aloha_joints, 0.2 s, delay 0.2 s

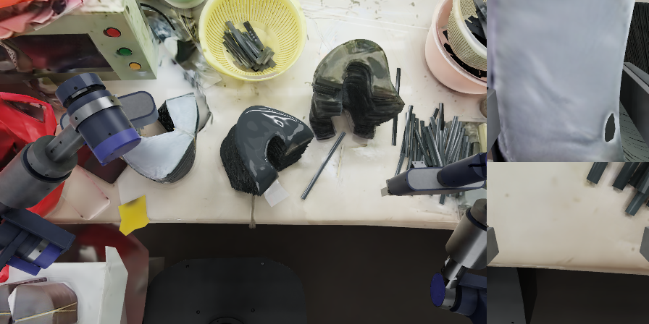R joints 118 -68 -69 -104 14 138 -4, 416 -478 88, -1 -1 -100, 1 -100 1, 90. L joints 27 90 -49 -79 -28 126 -76, 561 199 192, 20 17 -97, 34 -93 -9, 55. Camera 308 -52 845, 25 -2 -97, -3 -100 2
[0.474, 1.563, -0.860, -1.371, -0.490, 2.197, -1.330, 0.61, 2.057, -1.183, -1.198, -1.821, 0.243, 2.417, -0.071, 1.00]

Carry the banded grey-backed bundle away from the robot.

[0.482, 1.560, -0.856, -1.373, -0.486, 2.188, -1.331, 0.87, 2.057, -1.183, -1.198, -1.821, 0.243, 2.417, -0.071, 0.99]
